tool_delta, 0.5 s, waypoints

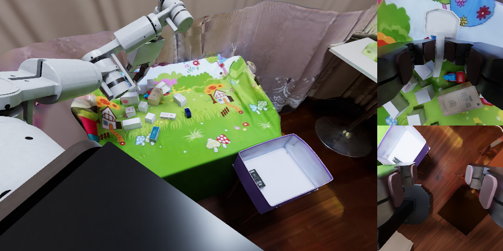R 550 314 23, 14 96 24, 82 3 -57, 101. L -297 615 773, -50 86 8, 59 27 76, 21. Base. Head 34 53. Camera 710, 0 79 61, 100 0 0

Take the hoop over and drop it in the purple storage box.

R521368559520476557500 L391508423492468508499 B500500499
